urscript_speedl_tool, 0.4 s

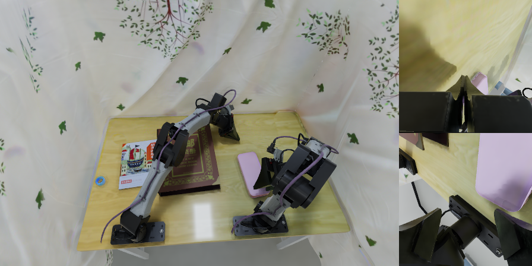R 218 820 306, -71 70 5, 70 70 16, 80. L 154 877 568, 75 66 -2, 66 -75 -11, 0. Camera 908, -2 83 56, 100 3 0

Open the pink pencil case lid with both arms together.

speedl(in_tool([-0.040, 0.041, 0.013, -1.03, -0.08, -0.19]), a=5) # right
rq_move(19) # right
speedl(in_tool([0.000, 0.000, 0.000, 0.00, 0.00, 0.00]), a=5) # left
rq_move(255) # left
